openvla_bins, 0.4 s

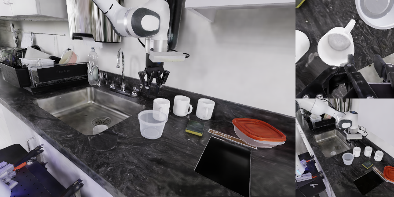R 24 -33 667, -4 92 39, -92 13 -38, 40. Camera 497, 7 -93 -36

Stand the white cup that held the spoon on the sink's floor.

129 129 129 127 129 128 115
